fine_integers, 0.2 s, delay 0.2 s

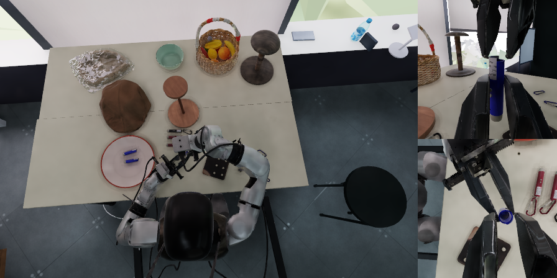R 263 26 185, -10 49 -87, 98 18 -1, 17. L 259 35 152, 59 -76 26, -79 -61 -2, 12. Camera 62 -43 989, 30 -1 -95, -1 -100 1
26340,2573,18450,-17342,-20710,-4509,1725,25865,3540,15235,14114,-7112,18604,1228

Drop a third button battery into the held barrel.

26929,-476,18774,-17385,-20680,-4539,1760,25865,3538,15229,14103,-7094,18595,0
